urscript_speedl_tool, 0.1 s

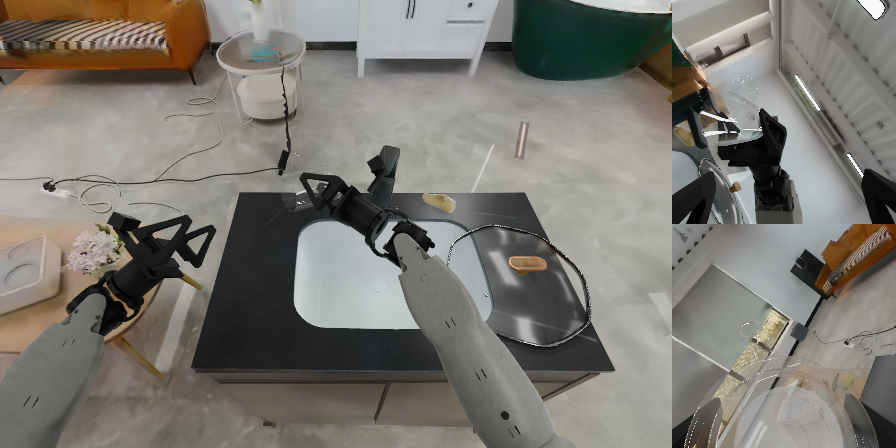R -42 440 467, -77 -9 63, 30 82 49, 75. L -233 429 351, 75 -36 55, -3 -85 -52, 90. Base. Head 0 50. Camera 664, 0 77 64, 100 0 0

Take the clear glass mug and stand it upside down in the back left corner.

speedl(in_tool([0.009, -0.002, 0.051, -0.08, -0.10, -0.18]), a=5) # right
rq_move(159) # right
speedl(in_tool([0.071, -0.017, -0.115, 0.14, 0.03, 0.05]), a=5) # left
rq_move(0) # left
set_base([0.000, 0.000, 0.00])
set_head([0.00, 0.00])
